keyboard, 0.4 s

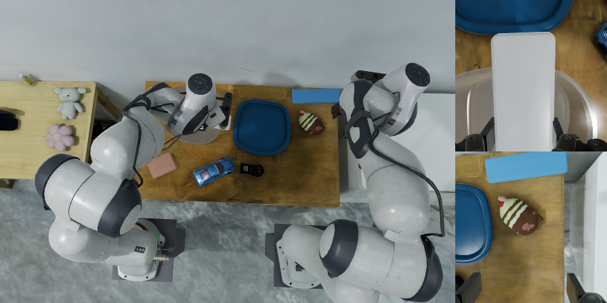R 408 1106 353, -14 99 0, 99 14 -7, 88. L -78 1231 387, -2 100 1, -15 1 -99, 58. Camera 1358, 0 98 21, 100 0 0

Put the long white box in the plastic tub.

L> a19 r1 w11 x40
